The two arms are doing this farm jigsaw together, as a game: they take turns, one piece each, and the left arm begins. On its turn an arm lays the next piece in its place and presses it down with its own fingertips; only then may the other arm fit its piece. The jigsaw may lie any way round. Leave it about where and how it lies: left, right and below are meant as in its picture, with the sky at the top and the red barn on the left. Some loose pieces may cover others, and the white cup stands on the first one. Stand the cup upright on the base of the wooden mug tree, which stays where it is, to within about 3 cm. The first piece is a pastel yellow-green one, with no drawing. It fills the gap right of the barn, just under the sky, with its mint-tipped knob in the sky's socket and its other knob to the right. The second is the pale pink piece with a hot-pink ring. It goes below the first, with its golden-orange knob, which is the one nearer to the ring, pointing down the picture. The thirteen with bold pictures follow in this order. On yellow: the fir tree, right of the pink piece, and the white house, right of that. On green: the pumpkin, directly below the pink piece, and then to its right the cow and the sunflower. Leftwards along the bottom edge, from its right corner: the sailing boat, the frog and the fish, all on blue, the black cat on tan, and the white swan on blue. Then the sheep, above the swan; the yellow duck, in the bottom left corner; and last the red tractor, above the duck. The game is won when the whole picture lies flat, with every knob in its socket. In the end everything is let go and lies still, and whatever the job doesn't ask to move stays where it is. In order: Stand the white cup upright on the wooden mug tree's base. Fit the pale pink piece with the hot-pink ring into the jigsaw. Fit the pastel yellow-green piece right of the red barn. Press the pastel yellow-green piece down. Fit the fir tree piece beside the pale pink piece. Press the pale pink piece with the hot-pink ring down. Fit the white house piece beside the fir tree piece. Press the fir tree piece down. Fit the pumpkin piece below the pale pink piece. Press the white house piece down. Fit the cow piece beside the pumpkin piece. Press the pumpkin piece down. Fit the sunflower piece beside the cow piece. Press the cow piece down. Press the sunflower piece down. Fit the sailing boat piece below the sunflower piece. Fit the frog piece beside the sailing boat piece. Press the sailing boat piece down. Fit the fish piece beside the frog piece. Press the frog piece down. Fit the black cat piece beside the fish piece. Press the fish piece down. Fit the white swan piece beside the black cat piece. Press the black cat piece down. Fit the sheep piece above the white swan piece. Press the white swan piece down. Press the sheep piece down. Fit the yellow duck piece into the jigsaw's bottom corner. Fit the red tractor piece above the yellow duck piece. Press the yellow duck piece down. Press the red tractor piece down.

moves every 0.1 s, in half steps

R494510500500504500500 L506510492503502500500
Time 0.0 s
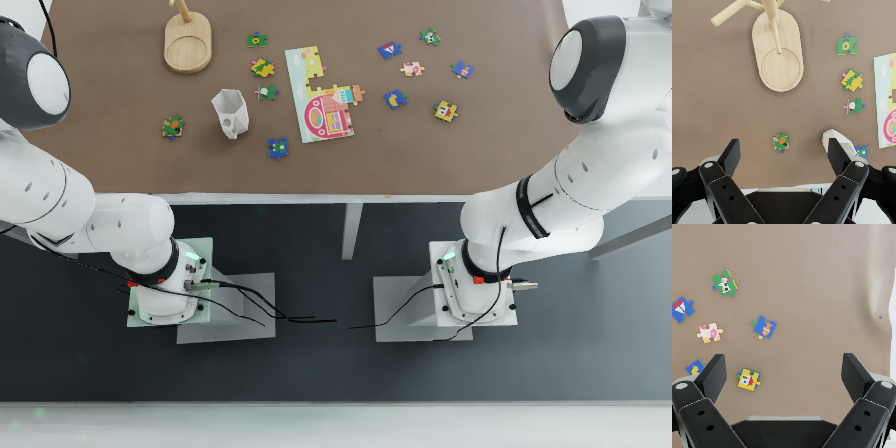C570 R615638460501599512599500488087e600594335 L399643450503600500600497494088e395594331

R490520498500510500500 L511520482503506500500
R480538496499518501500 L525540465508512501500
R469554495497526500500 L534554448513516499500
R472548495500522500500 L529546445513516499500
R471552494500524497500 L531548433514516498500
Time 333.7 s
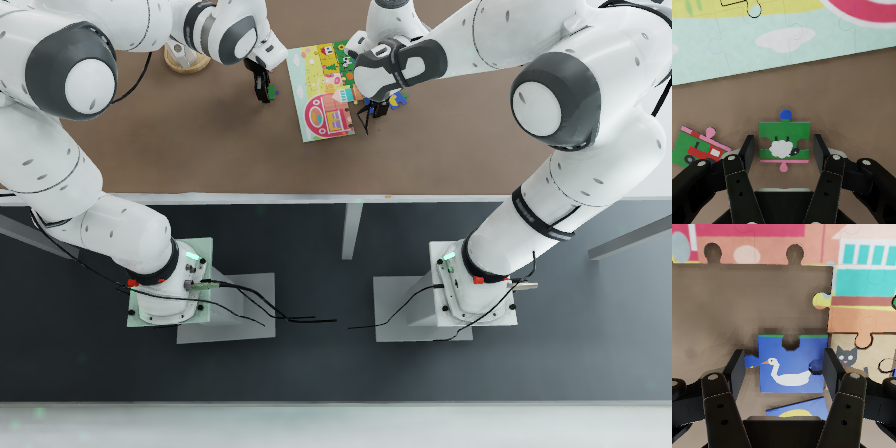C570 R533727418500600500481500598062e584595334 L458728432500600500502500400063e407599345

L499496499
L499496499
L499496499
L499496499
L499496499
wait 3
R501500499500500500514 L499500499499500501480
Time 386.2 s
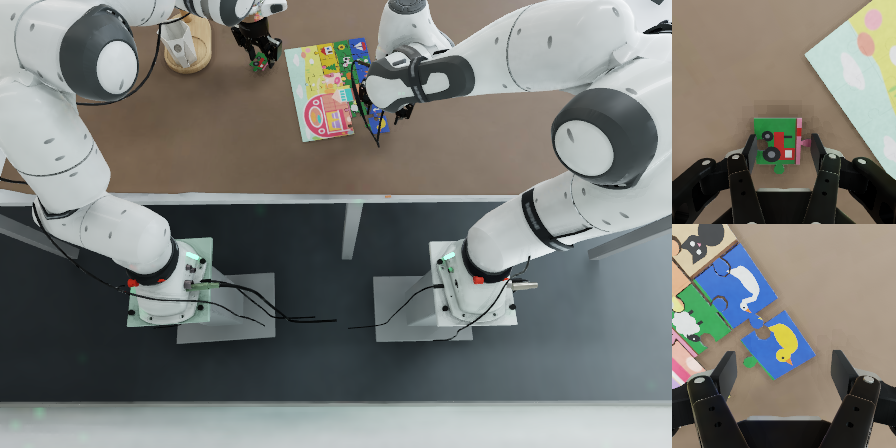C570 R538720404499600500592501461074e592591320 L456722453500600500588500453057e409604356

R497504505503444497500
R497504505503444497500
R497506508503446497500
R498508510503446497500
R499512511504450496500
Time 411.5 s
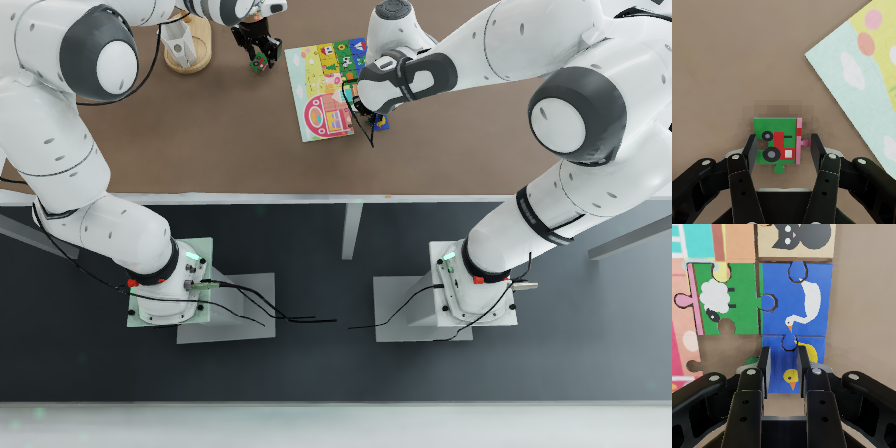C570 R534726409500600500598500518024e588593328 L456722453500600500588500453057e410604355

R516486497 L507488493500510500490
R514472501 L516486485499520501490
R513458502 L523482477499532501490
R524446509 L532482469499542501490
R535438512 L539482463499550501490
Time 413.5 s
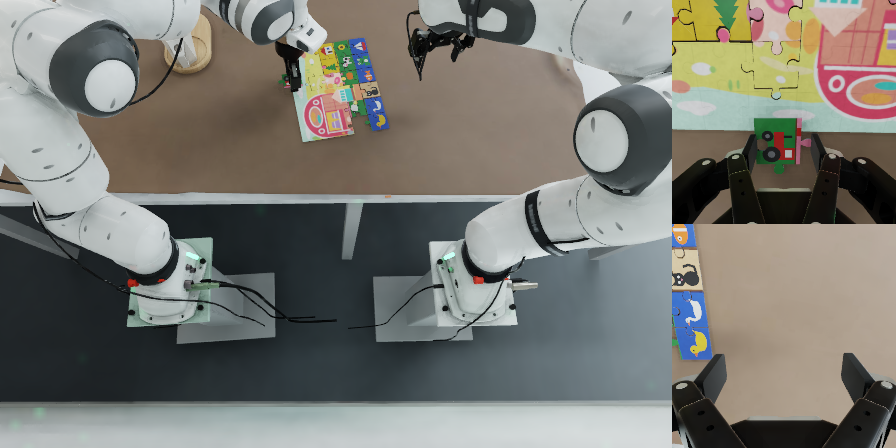C570 R569692424501600499598500518087e600591314 L478721433494600499516500401057e413603350

R564448515 L540492454500558503490
R550458509 L540492454501560501490
R541466504 L538492456503560503490
R527478497 L537492457503560503490
R519484494 L538492458503558503490
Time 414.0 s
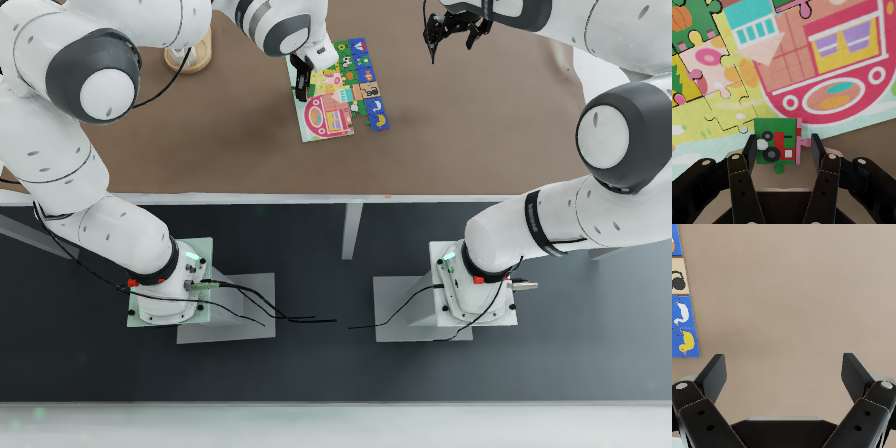C570 R576686427500600500598500517087e601591314 L487720425492600502480500402057e415602348

R515490492 L541492459501558501490
R513492491 L541494459501560501490
R513492491 L539494460503560500490
R513492491 L539494460503560500490
R512492492 L541494461504560499490
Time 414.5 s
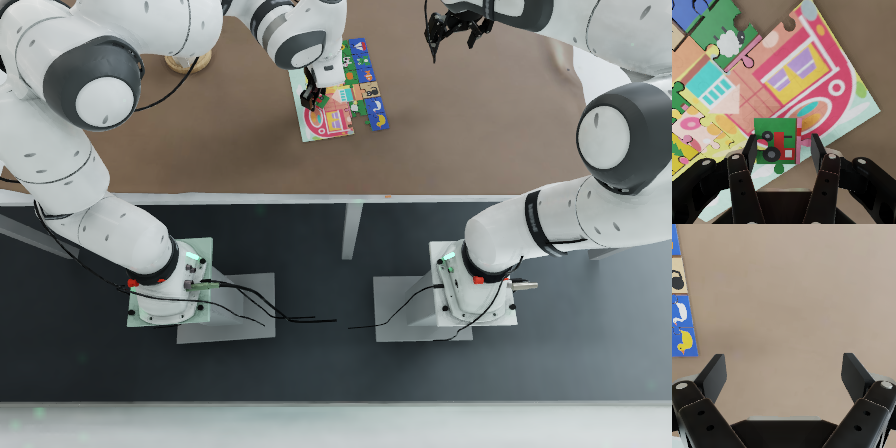C570 R576685428501600500598499518087e601591314 L494720417490599505447499415057e417602346

R509494492 L543494462504560499490
R505498493 L543496462504560499490
R502504493 L545496460506558498490
R500506494 L546498462504558496490
R500506497 L546498462504560496490
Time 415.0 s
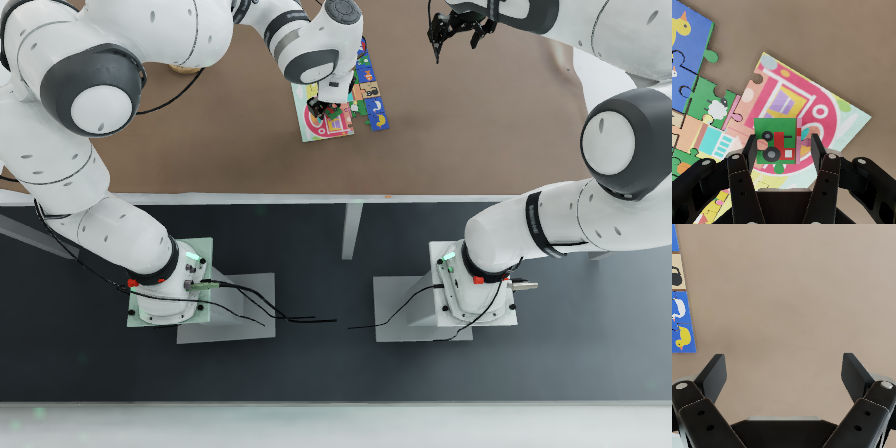C570 R578685426501600500598499518087e602591312 L503720409492599510421499439057e418602345

L545498463504560496490
R498502504 L542498466504556496490
R497500505 L530496476504542496490
R497500505 L525498480503536497490
R498500504 L524498484503532497490
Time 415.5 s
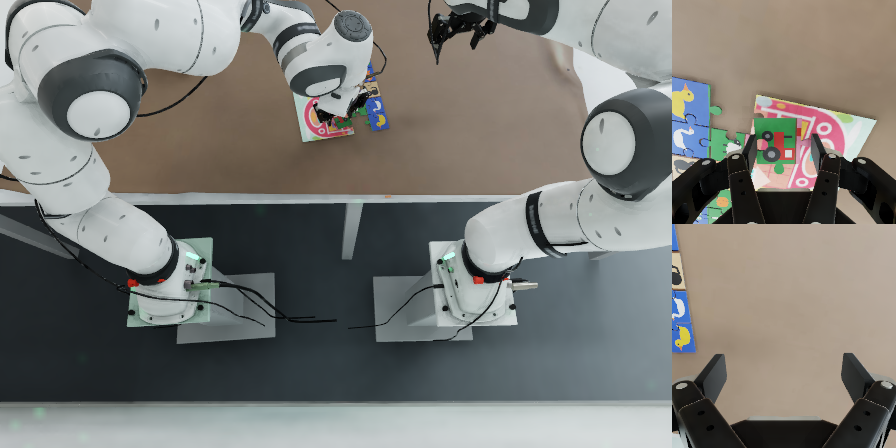C570 R578685426500600500598499518087e602591312 L509721403494599512407499463057e419602344

L524498484504530496490
L524500484503526495490
L522502486502524496490
L519502488502524496490
L519506491502520496490
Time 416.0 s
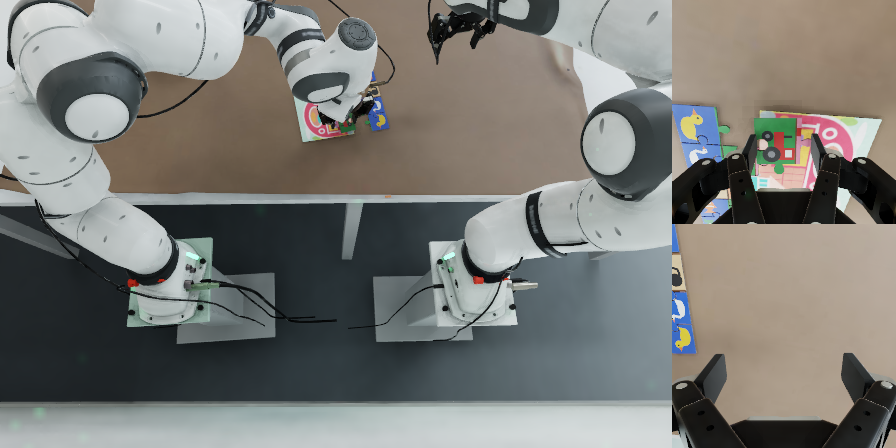C570 R577685426500600501598499518087e602591312 L512721401496599514403499476057e420602343

L517510493502518496490
L514510495500514494490
L514508498500510494490
L513506499500508494490
L513504502500506494490
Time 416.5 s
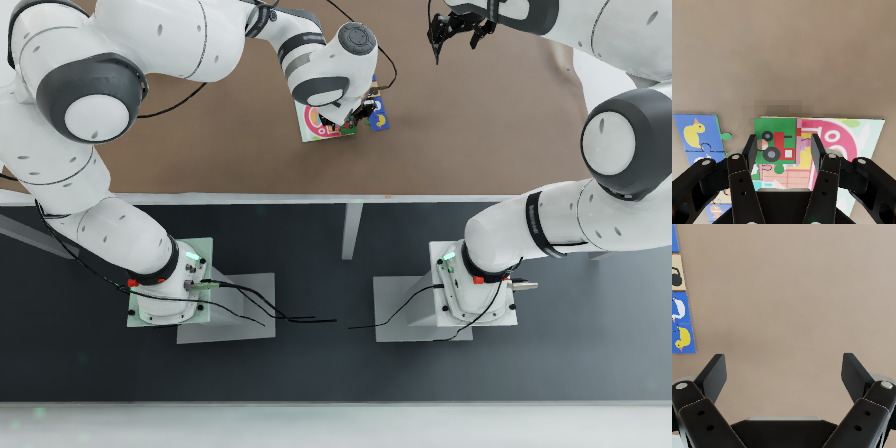C570 R578685426500600501598499518087e602591312 L512721400497599515402500480057e420602343

L513504502500506494490
L511504501500506494490
L508504501500504497490
L504504502
L504502502
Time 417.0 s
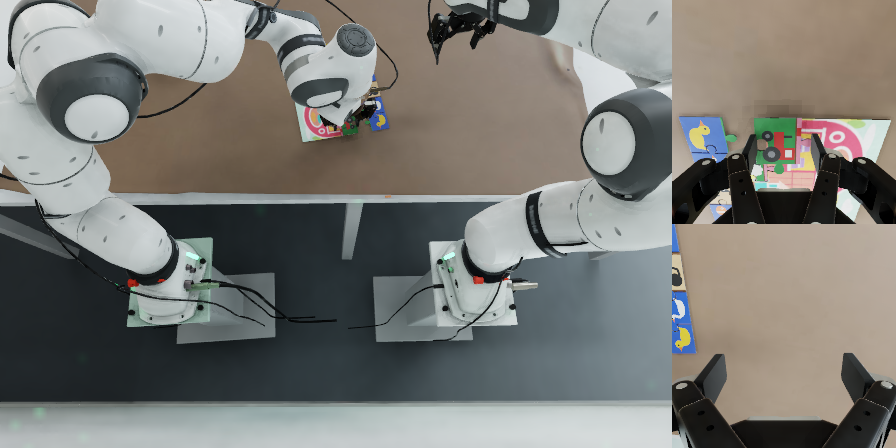C570 R578685426500600501598499518087e602591312 L513722400499599515402501482057e420602343

L503502503
hold
hold
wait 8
L512498505496500498490
L519500510492500499490
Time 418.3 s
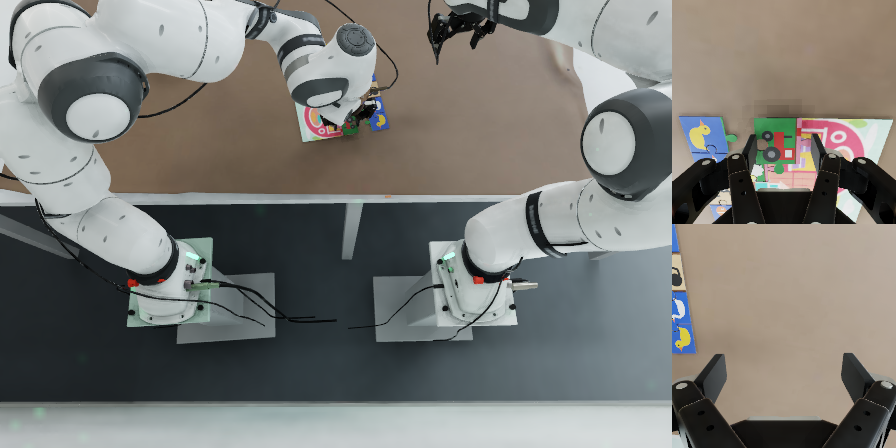C570 R578685426500600501598499518087e602591312 L514722400499599515402502483057e420602344

L534502515485500498490
L541506517477500499490
L533506511479498500490
L532510509479498500490
L528510505480498502490
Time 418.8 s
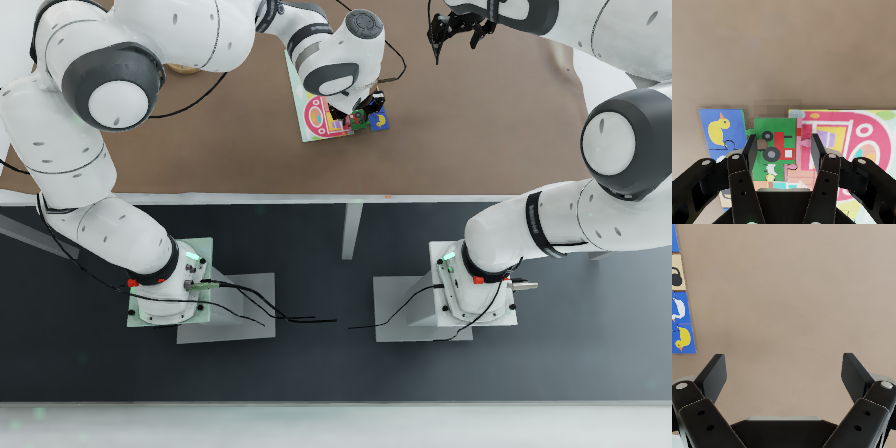C570 R577685426500600501598499518087e602591312 L519723404501600509401502483057e423606349

L524508500480498502490
L519508497483498502490
L513510494484498500490
L508508488487498501490
L504504486490498501490
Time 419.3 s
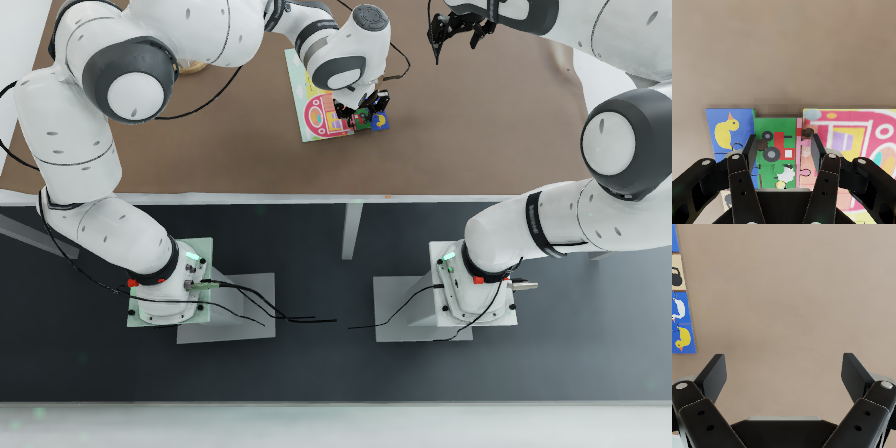C570 R577685426500600501598499518087e602591312 L523726406500600504401501483057e426610355

L501498486490498501490
L499494487493498501490
L498494486493498501490
L498494486493498501490
L498496486493498501490
L498496486493498501490
L498496486493498501490
L498498486493498501490
L498498486493498501490
L499498487493498501490
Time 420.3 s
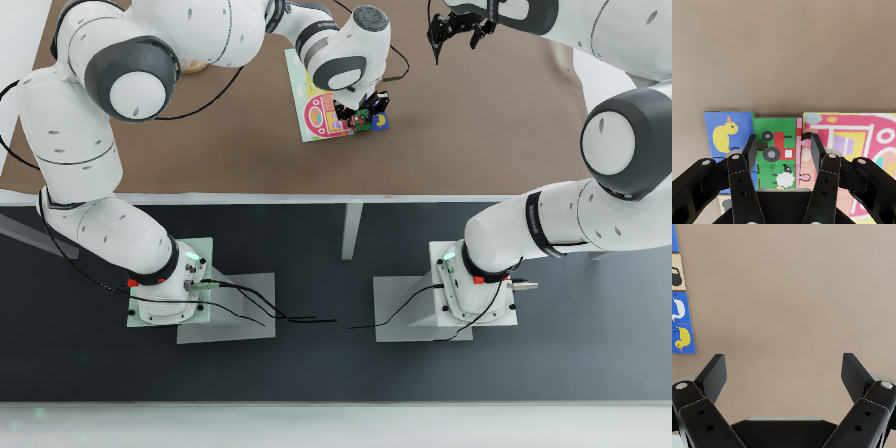C570 R577685426500600501598499518087e602591312 L523727405500600502402500482057e426610355

L499498490
L500498494
L502500496
L502500496
L503502497
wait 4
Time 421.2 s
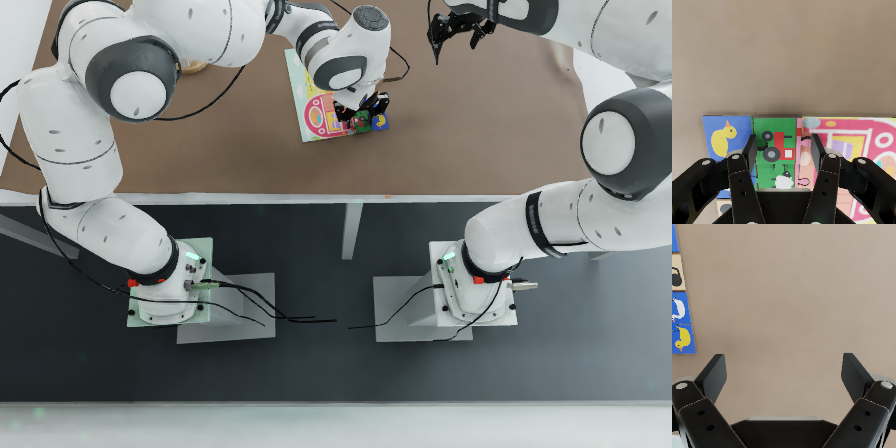C570 R577685426500600501598499518087e602591312 L523727404500600500402500482057e426610355

L501498499499500499514
L500498500500500500509
L499500501500500500509
hold
hold
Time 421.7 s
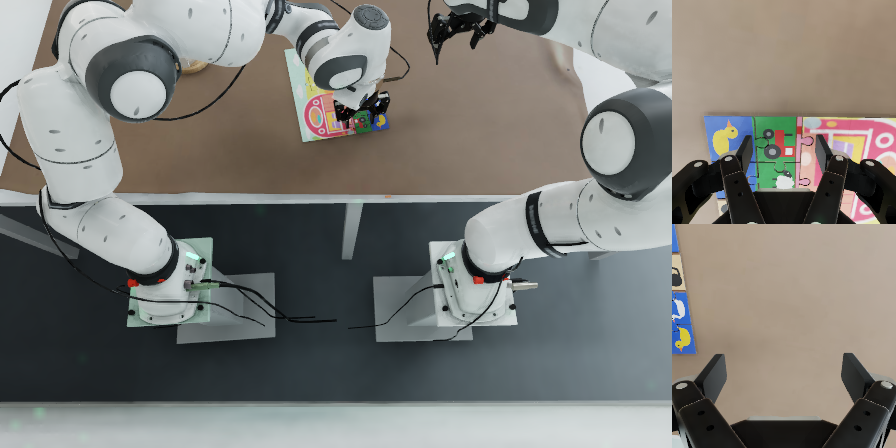C570 R577685426500600501598499518087e602591312 L523727404500600500402500482066e426610355

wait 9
L499488499
L499478499
L505474509
L510472518
L509480516500500500460
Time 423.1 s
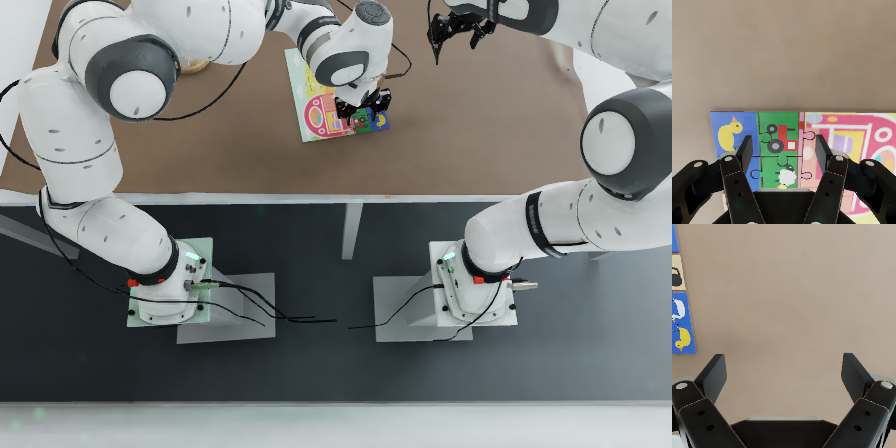C570 R577685426500600501598499518087e602591312 L524725405500600500402500482066e426610356

L506490510500500500460
L504500504500500500460
L503508503500500500474
L503510503500500500490
L503512503
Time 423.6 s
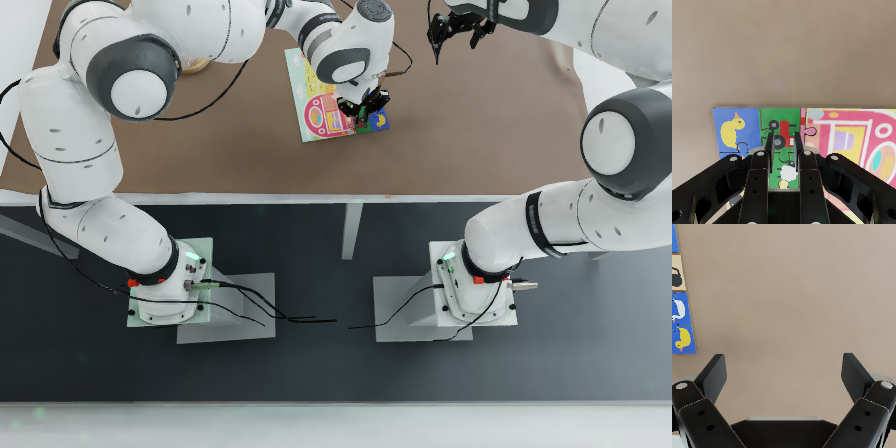C570 R577685427500600501598499518087e602591312 L524725406500600500402499482023e427611356

L504512504
L504512504
L505512506
L505512506
L505512509
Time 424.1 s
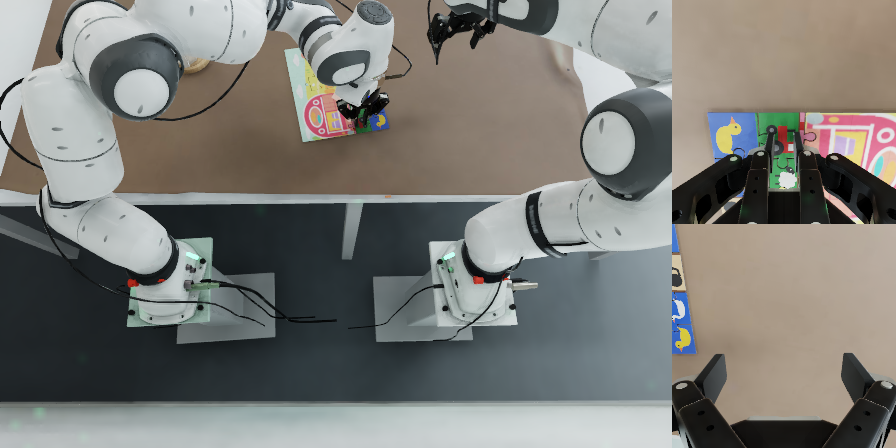C570 R577685427500600501598499518087e602591312 L524727405499600498402499482023e427612357

L505512509
L504510507
L502512506
L500514506
L498514504
L496516501
L493516501
L493516501
L493516501
L493516501
L493516501
L492516499
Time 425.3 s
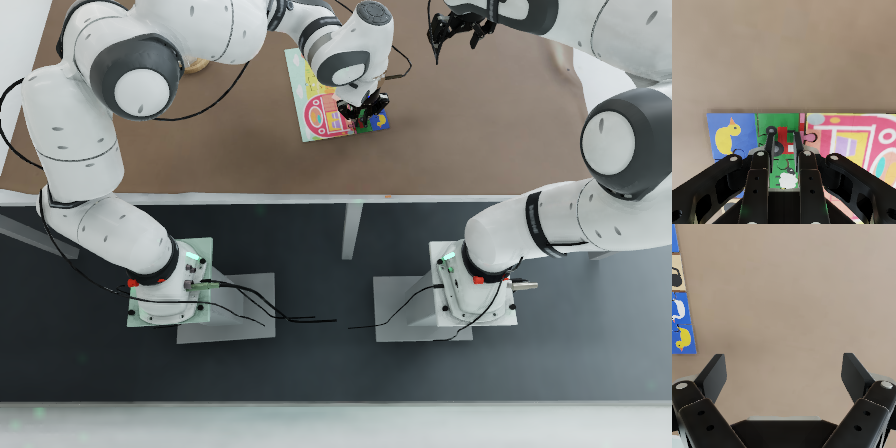C570 R577685427500600501598499518087e602591312 L524727405499600499402499482023e427612357

L492516499
L492516499
L492516499
L492516499
L492516499
L492516499
L492516499
L492516499
L497500503
L500486506
L502472506
L505458509
L489450512
L472444514
L439444516501500501516
L417446517500500500516
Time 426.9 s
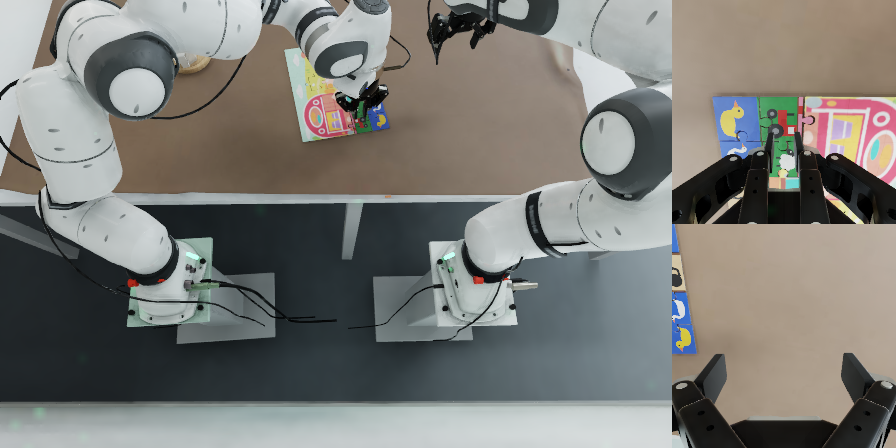C570 R577685427500600501598499518087e602591312 L522722409501600500402501483029e425610356

L417456512501498501516
L406460508501498501535
L403462505501498501533
L400462505501500501533
L396462509503500500537
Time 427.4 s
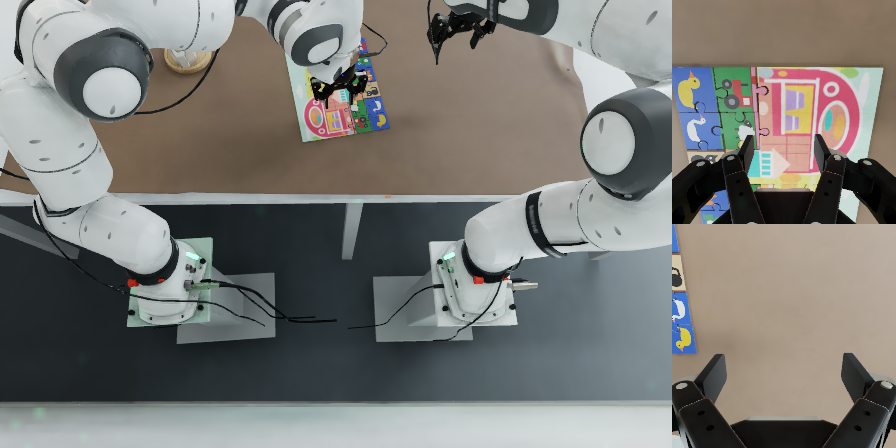C570 R577685427500600501598499518087e602591312 L507718414500600498402499483068e418605351

L394462510503500500524
L406464508504498499516
L412466509504498499507
L422470505
L432472504
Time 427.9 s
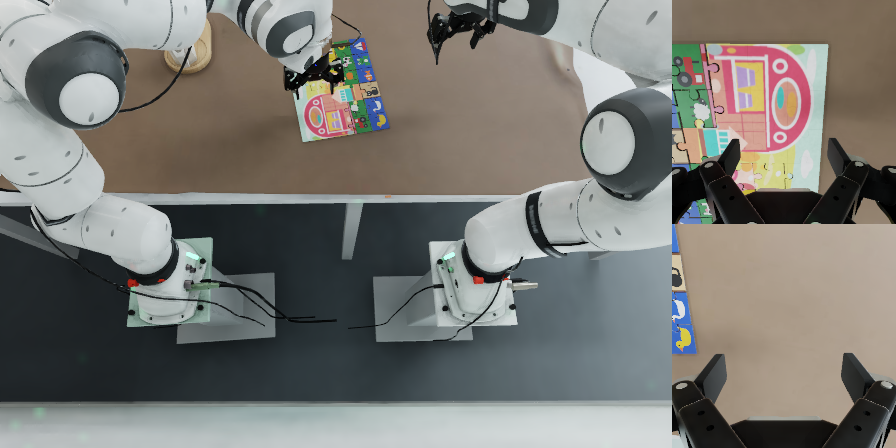C570 R577685427500600501598499518087e602591312 L492715418499600498401499483087e412600345

L450476501
L457476500506498498500
L463478501506498498500
L465478499
L466478501
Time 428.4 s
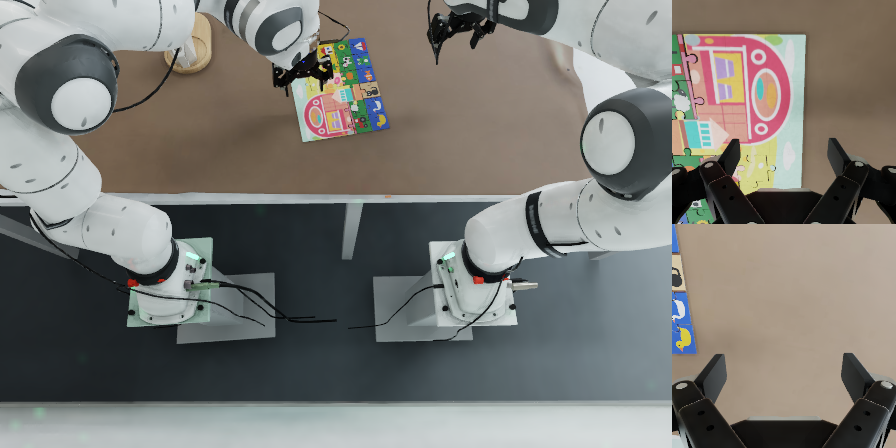C570 R577685427500600501598499518087e602591312 L486714419499600498401498483087e410599342

L470478500
L470478500
L472478498
L472478498
L477480499
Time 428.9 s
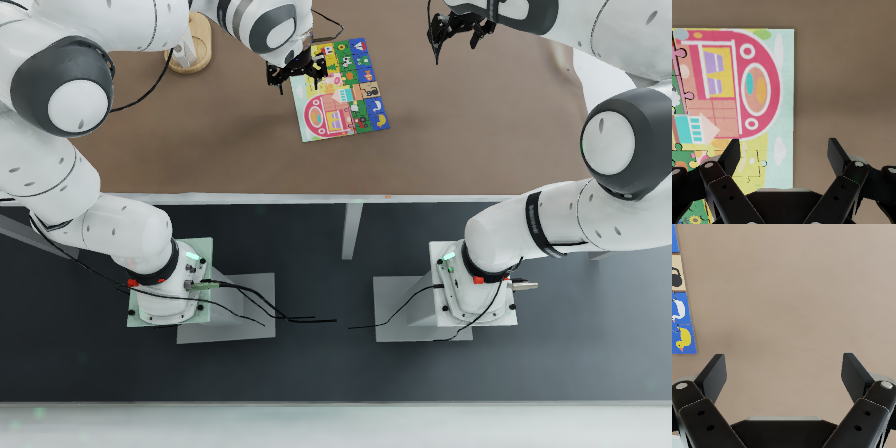C570 R577685427500600501598499518087e602591312 L482713420499600498401498483087e409598341

L482480497
L488482495
L489482494
L489482494
L489482494
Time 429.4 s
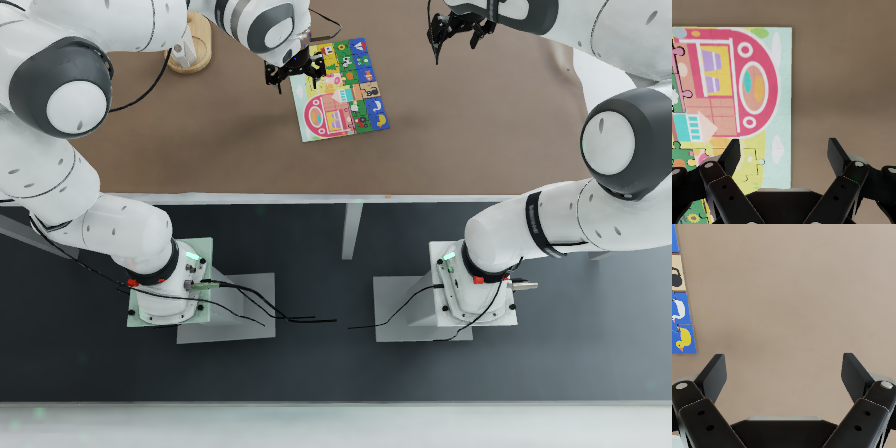C570 R577685427500600501598499518087e602591312 L482713420499600498402499483087e409598341

L489482494
L492486494
L496492496
hold
L504504502
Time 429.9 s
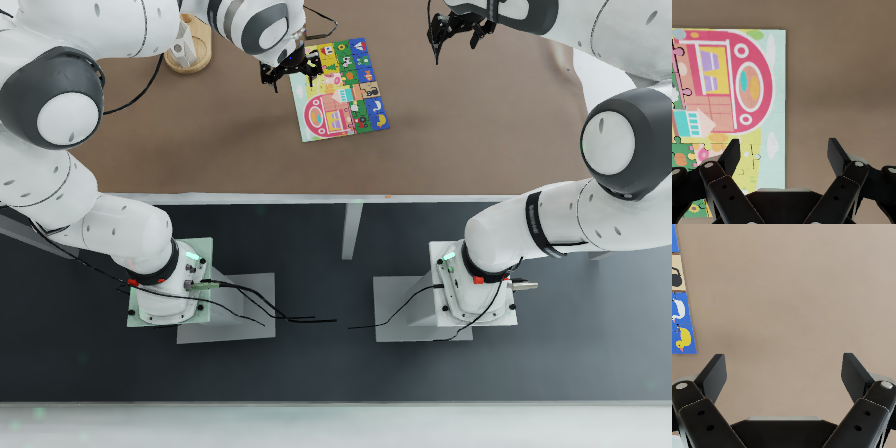C570 R577685427500600501598499518087e602591312 L480710419500600501402500482087e408596336

L507506502
L505506503
L507506502
L505506503
L505506503
L505506503
L505506503
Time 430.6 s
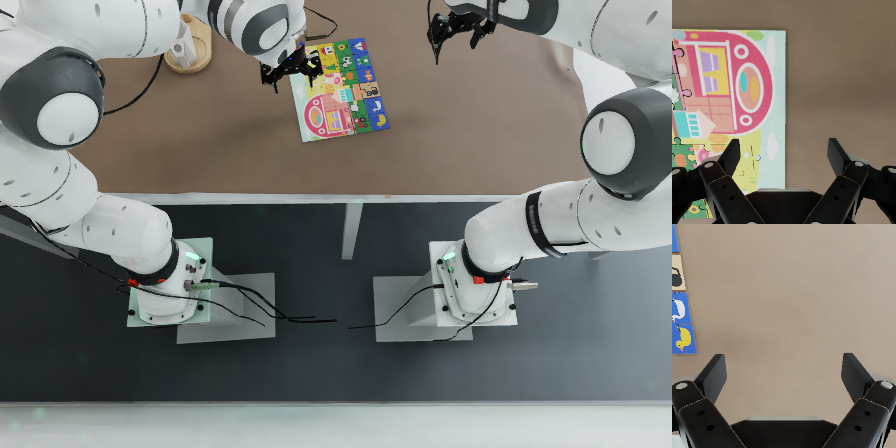C570 R577685426500600501598499518087e602591312 L480710419500600501402500482087e408596336

L505504503
L504502504
L504500504
L504498504
L504496504
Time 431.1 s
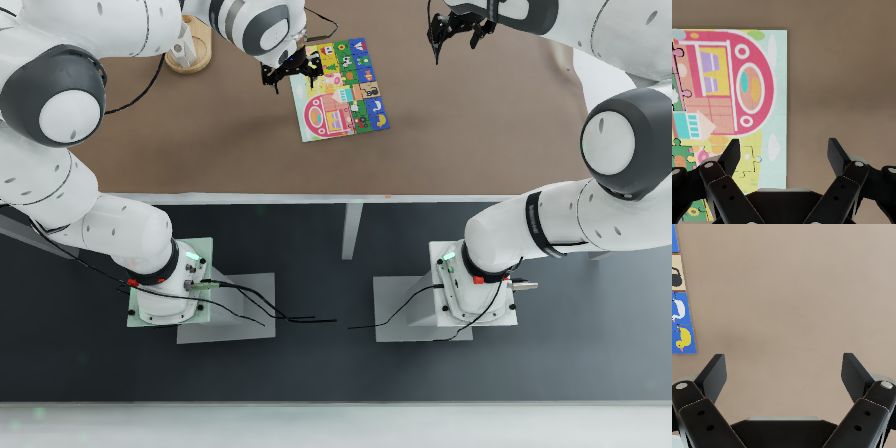C570 R577685427500600501598499518087e602591312 L480711419500600500402500482087e408597337

L503496503
hold
hold
hold
hold
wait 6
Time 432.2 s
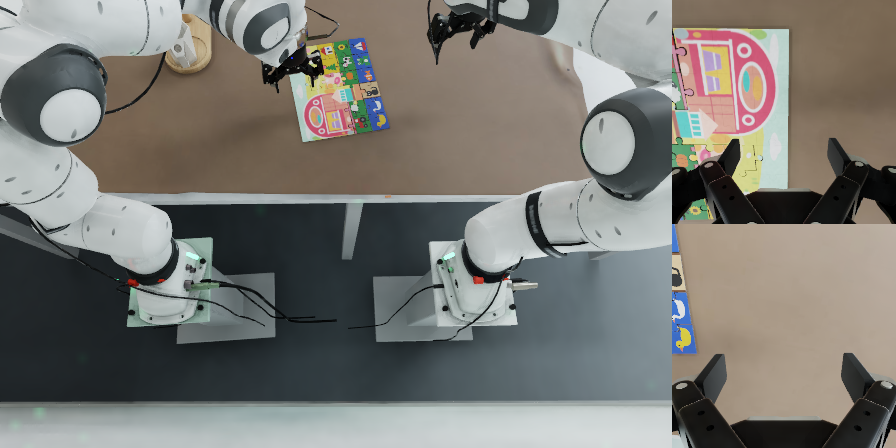C570 R577685426500600501598499518087e602591312 L481711420500600500402500482087e408597337

hold
hold
hold
hold
hold
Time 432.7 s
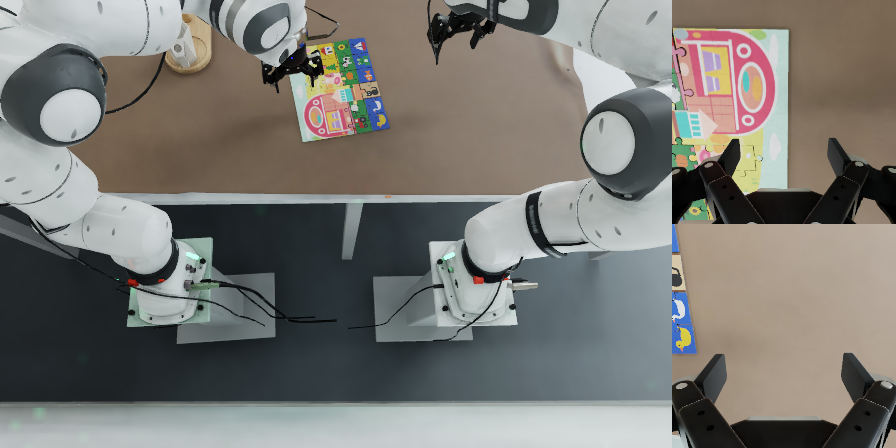C570 R577685426500600501598499518087e602591312 L481710420500600500402500482087e408597337

done
